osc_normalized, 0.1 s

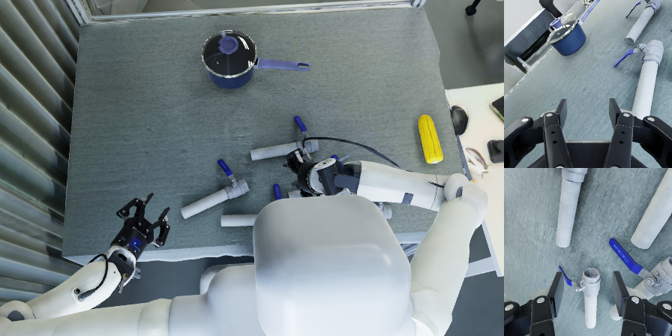R 368 -62 154, 39 30 -87, -82 -33 -48, 52. L 313 290 147, 81 -40 -42, -58 -63 -52, 54. Camera -6 54 1277, 33 -1 -94, -7 -100 -1

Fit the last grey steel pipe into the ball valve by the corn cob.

done
